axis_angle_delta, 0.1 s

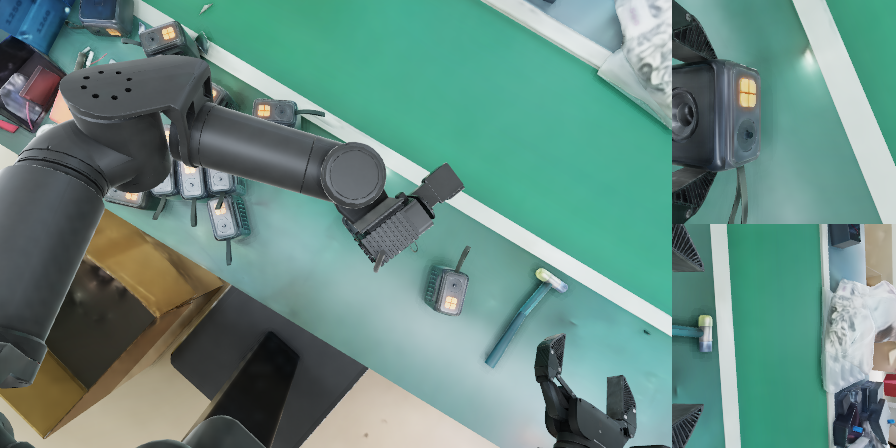R 439 -298 184, 81 11 -58, 14 -99 0, 108. L 359 95 67, 5 7 -100, -15 -99 -8, 89. Camera 296 127 749, 1 2 -100, 69 -72 -1

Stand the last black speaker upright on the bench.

right position: 0.0 0.0 0.0; rotation: 0.71 0.47 -0.53 0.1; gripper: 10.8
left position: -0.4 0.0 0.7; rotation: 0.00 -0.98 0.22 9.0; gripper: 4.8
